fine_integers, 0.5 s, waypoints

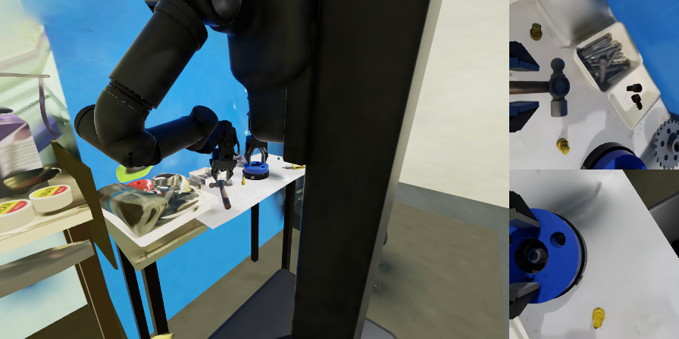R 242 -208 62, 0 1 -100, 46 89 0, 63. L 220 15 69, 44 -24 -86, -57 -82 -6, 35. Camera -402 537 393, 62 -70 -35, -75 -66 0
24250,-20813,6219,-7502,-30497,-79,6260,22016,1461,6859,27997,-8916,7779,3491

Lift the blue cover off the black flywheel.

24259,-20676,6226,-7496,-30499,-89,801,22022,1458,6859,27998,-8919,7772,3554
